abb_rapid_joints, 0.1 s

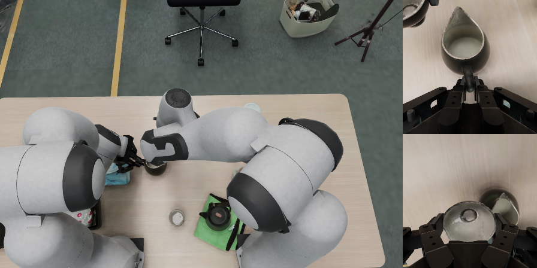R joints 26 9 14 -142 18 158 78, 385 84 117, 2 21 -98, -98 17 2, 68. L joints -26 5 25 -160 -61 146 113, 330 191 53, -4 -46 -89, -98 19 -5, 11. Camera -29 -23 1151, 39 -3 -92, -4 -100 1
T_ROB_R: MoveAbsJ [25.8,9.2,13.9,-142.0,18.3,158.3,77.9], vmax, fine, tool0;
T_ROB_R: g_MoveTo 67.8;
T_ROB_L: MoveAbsJ [-26.3,5.1,24.8,-159.5,-61.4,145.8,112.7], vmax, fine, tool0;
T_ROB_L: g_MoveTo 10.6;

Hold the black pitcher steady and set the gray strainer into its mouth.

T_ROB_R: MoveAbsJ [29.1,5.5,15.3,-145.9,17.0,160.2,83.9], vmax, fine, tool0;
T_ROB_R: g_MoveTo 27.8;
T_ROB_L: g_MoveTo 0.0;
